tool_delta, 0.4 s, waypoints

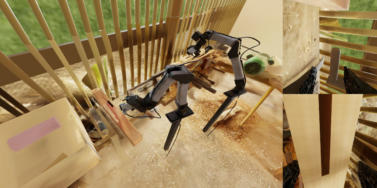R 506 528 1109, -23 92 30, -61 -38 69, 84. L -107 625 579, -61 35 71, -25 -94 25, 42. Camera 723, 0 70 72, 100 0 0

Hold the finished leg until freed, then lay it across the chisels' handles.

R495495510506501501499 L516508515500506502500
